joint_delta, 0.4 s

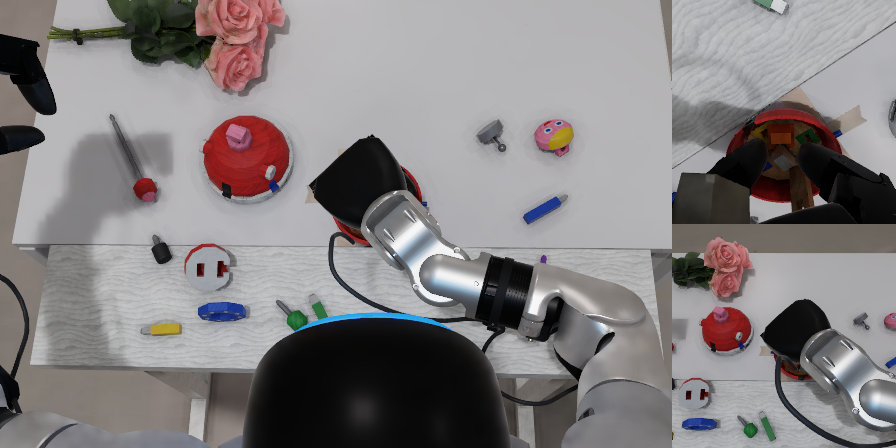R joints -56 -21 72 2 -58 33 24, 303 17 69, 11 -7 -99, 61 79 2, 21, tips -9 63 126, -13 92 123, -48 36 55. L joints -37 70 18 20 -5 -15 -55, 301 274 308, -4 -61 -79, 89 -38 24, 13, tips 16 75 122, 16 94 127, 51 47 52. Camera -1 2 845, 35 5 -93, -1 -100 -6

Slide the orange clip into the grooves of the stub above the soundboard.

R503501503499497501502507t500501500i500499500 L500500500500500500500502t500501500i500499500
